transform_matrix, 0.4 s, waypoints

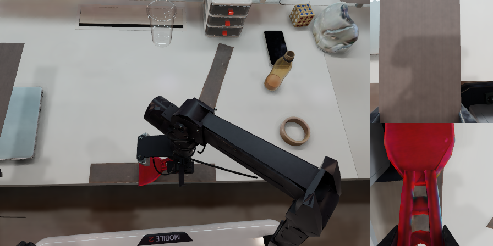R 224 -44 125, -1 6 -100, 100 -7 -1, 36. L 212 408 174, 44 0 -90, -4 -100 -2, 64. Camera -3 10 859, 41 -10 -91, -8 -99 7
right matrix: 0.068 0.998 -0.006 0.224 0.996 -0.068 0.064 -0.044 0.064 -0.010 -0.998 0.125; gripper: 0.036
left matrix: 0.895 -0.043 0.444 0.212 -0.048 -0.999 -0.002 0.408 0.444 -0.020 -0.896 0.174; gripper: 0.064

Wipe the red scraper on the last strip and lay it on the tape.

right matrix: 0.081 0.997 0.011 0.224 0.995 -0.082 0.063 -0.053 0.063 0.006 -0.998 0.101; gripper: 0.020
left matrix: 0.895 -0.043 0.444 0.212 -0.047 -0.999 -0.002 0.408 0.444 -0.019 -0.896 0.174; gripper: 0.050
